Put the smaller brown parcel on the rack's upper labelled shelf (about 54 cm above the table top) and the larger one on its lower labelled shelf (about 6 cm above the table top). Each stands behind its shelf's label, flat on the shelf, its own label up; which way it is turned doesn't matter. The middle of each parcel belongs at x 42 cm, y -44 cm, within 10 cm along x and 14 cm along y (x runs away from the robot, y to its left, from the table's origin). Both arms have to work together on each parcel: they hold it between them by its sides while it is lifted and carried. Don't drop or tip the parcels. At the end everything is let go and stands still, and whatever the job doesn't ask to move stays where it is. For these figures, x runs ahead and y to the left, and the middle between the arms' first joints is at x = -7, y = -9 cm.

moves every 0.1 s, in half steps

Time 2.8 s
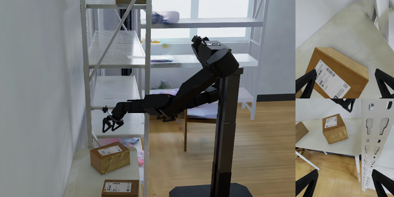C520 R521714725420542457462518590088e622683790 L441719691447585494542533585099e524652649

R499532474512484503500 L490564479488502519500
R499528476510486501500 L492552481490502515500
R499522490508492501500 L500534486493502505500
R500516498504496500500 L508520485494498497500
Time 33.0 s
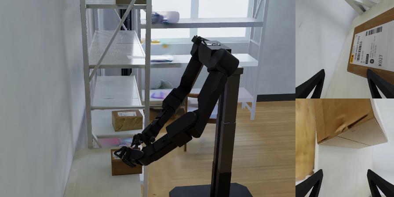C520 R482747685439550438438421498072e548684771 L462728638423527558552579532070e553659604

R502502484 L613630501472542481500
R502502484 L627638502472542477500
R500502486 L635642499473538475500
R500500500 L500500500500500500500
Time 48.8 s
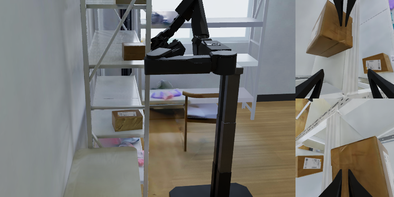C520 R503616783449542425440420496010e573532811 L518615756433538564560578517074e510595659

R422494481 L520504504e505458511
R431496484 L516498504498506504500
R437494487 L512500503
R451496490 L504502502e506472505
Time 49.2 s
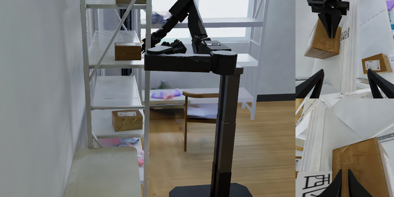C520 R491616779449542425441420496010e564534811 L520614757434538565560578516074e511591660

R458494493 L502506502e505464507
R488494501
R513492506 L500496500
R551490512498502500540e558496521
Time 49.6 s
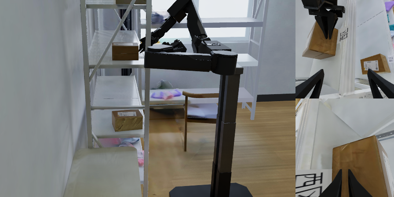C520 R489615781448543426441419495017e564535811 L520615757435538565561578515074e511588661

R579488513496502500540e582492523 Le508466505
R594488507492500499540 Le507462507
R600498505494498497540
R584496503496500498540
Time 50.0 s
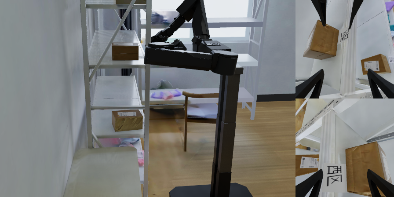C520 R505614785447541426441419497080e578533814 L520614757434537566560579515074e512584661

R568494500496500498527
R539494494498500500512 Le504482504
R517496492 Le504482504
R509498489
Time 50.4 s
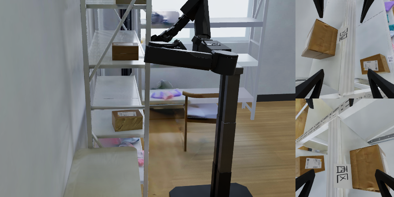C520 R511613786447541426441419498099e584532814 L520615757435538565561578515074e513582662

R507496491
R507496491
R505496494
R502498496
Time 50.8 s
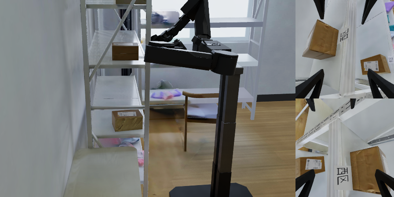C520 R511613785447541425441419498099e584532813 L520614757435538566560578516074e513582662

hold
hold
hold
hold
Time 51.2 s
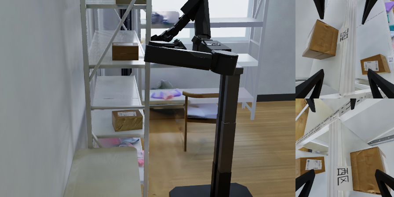C520 R511613785447540425441419498099e584532813 L520614757435538566561578515074e513582662

hold
hold
hold
hold
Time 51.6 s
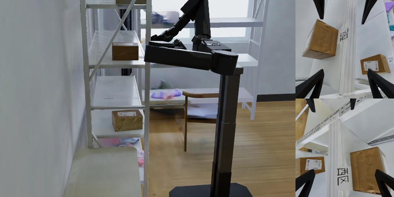C520 R511613785447540425441419498099e584532813 L520614757435538566561578515074e513582662

hold
hold
hold
hold
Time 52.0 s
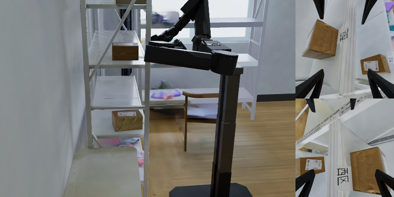C520 R512613785447540425441419498099e584532813 L520614757435538566561578515074e513581662

done
